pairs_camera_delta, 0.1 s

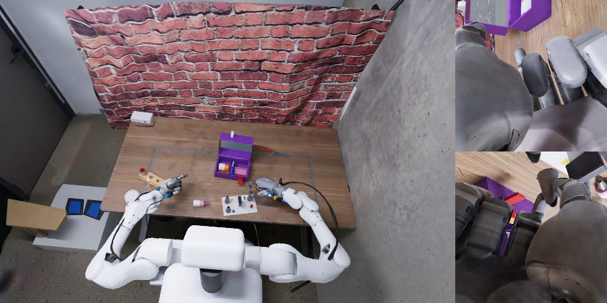R 129 234 1465, -52 56 64, 22 82 -54, 12, tips -56 -153 231, -54 -173 231, -28 -144 134, -8 -148 132, 10 -153 129. L -227 137 1444, 94 -28 21, -14 26 95, 43, tips -71 139 220, -70 192 220, -32 146 135, -10 144 129, 6 152 117. Camera 1440, 2 -56 -83

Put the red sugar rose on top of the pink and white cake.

R: position x=+4 y=+9 z=+15 rotation rx=+0.2 ry=+1.0 rz=-0.9 grip=-12 thumb thumb_x=+0 thumb_y=+0 thumb_z=+0 index index_x=+0 index_y=+0 index_z=+0 | L: position x=-34 y=-7 z=+7 rotation rx=+2.9 ry=-4.6 rz=+8.0 grip=+3 thumb thumb_x=+0 thumb_y=+0 thumb_z=+0 index index_x=+0 index_y=+0 index_z=+0 middle middle_x=+0 middle_y=+0 middle_z=+0
